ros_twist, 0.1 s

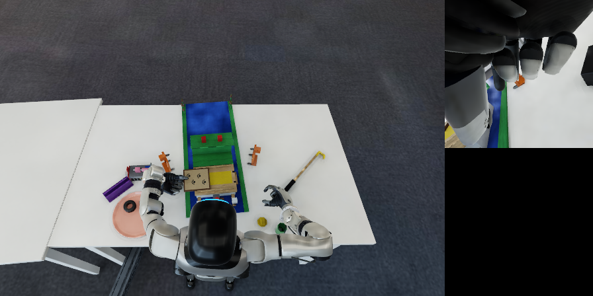R 242 -198 95, 10 70 -70, -99 15 1, 35, tips -14 -74 126, -14 -122 125, -1 -83 78, 13 -85 73, 29 -88 66. L 308 124 63, 42 -91 1, 0 -2 -100, 21, tips 21 73 133, 19 107 131, 19 80 82, 32 83 74, 44 86 63. Camera -161 -29 1119, 51 1 -86, 5 -100 2

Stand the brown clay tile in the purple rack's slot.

right_twist: {linear: {x: 0.000, y: 0.000, z: 0.000}, angular: {x: 0.00, y: 0.00, z: 0.00}}
right_gripper: {position: 0.039}
right_thumb: {thumb_x: 0.000, thumb_y: 0.000, thumb_z: 0.000}
right_index: {index_x: 0.000, index_y: 0.000, index_z: 0.000}
right_middle: {middle_x: 0.000, middle_y: 0.000, middle_z: 0.000}
right_ring: {ring_x: 0.000, ring_y: 0.000, ring_z: 0.000}
right_little: {little_x: 0.000, little_y: 0.000, little_z: 0.000}
left_twist: {linear: {x: 0.007, y: 0.018, z: 0.014}, angular: {x: -0.05, y: 0.00, z: 0.03}}
left_gripper: {position: 0.026}
left_thumb: {thumb_x: 0.000, thumb_y: 0.000, thumb_z: 0.000}
left_index: {index_x: 0.000, index_y: 0.000, index_z: 0.000}
left_middle: {middle_x: 0.000, middle_y: 0.000, middle_z: 0.000}
left_ring: {ring_x: 0.000, ring_y: 0.000, ring_z: 0.000}
left_little: {little_x: 0.000, little_y: 0.000, little_z: 0.000}
